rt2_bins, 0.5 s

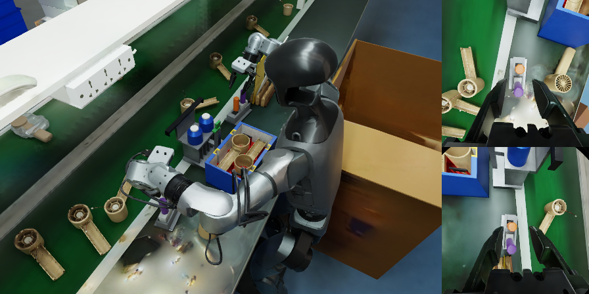R 303 -232 139, 15 51 -85, 99 -7 14, 43. L 277 237 132, 8 -42 -91, -98 -21 1, 43. Camera -78 568 801, 33 -59 -74, -87 -48 0

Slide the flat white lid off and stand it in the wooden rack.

0 130 124 126 118 144 125 120 128 128 128 128 128 128 120
